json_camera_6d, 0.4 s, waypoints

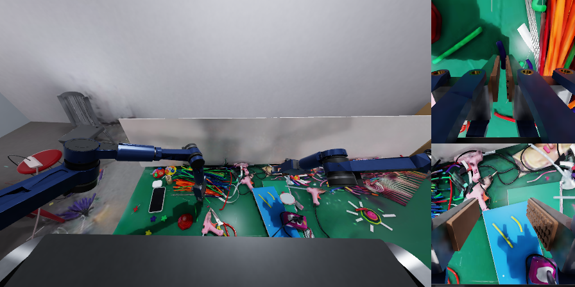R 328 158 726, -11 38 92, 98 19 5, 52. L -78 320 793, 0 74 68, 26 -65 71, 7. Base. Camera 822, 1 -74 -67
{"right": {"position": [0.328, 0.158, 0.726], "rotation": [0.153, -0.908, 0.390, 0.982, 0.185, 0.047], "gripper": 0.052}, "left": {"position": [-0.078, 0.320, 0.793], "rotation": [-0.966, -0.178, 0.188, 0.259, -0.653, 0.712], "gripper": 0.007}, "base": [0.000, 0.000, 0.000]}

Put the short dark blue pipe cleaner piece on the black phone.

{"right": {"position": [0.328, 0.158, 0.726], "rotation": [0.154, -0.908, 0.391, 0.981, 0.186, 0.046], "gripper": 0.052}, "left": {"position": [-0.078, 0.298, 0.774], "rotation": [-0.966, -0.178, 0.188, 0.259, -0.654, 0.711], "gripper": 0.000}, "base": [0.000, 0.000, 0.000]}
